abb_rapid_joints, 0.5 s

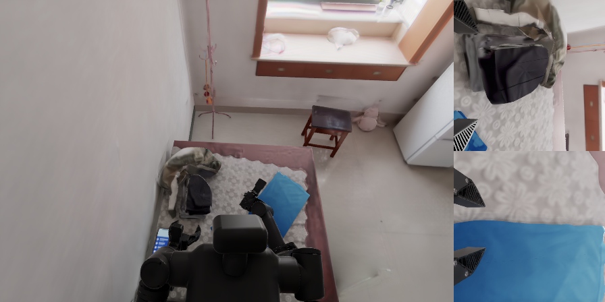R joints -15 -3 23 -82 -66 30 -72, 473 -134 69, 35 -24 -90, -56 -83 0, 55. L joints 58 11 5 -143 8 23 -3, 276 223 206, 82 -14 -56, -16 -99 1, 103. Camera -114 24 1466, 56 2 -83, 6 -100 1
T_ROB_R: MoveAbsJ [-15.5,-2.7,22.8,-81.9,-65.7,30.1,-72.3], vmax, fine, tool0;
T_ROB_R: g_MoveTo 55.0;
T_ROB_L: MoveAbsJ [57.6,11.3,5.2,-143.0,8.0,22.6,-3.5], vmax, fine, tool0;
T_ROB_L: g_MoveTo 103.0;

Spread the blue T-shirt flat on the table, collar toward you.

T_ROB_R: MoveAbsJ [-17.1,-3.5,24.7,-80.1,-68.2,28.2,-73.1], vmax, fine, tool0;
T_ROB_R: g_MoveTo 53.9;
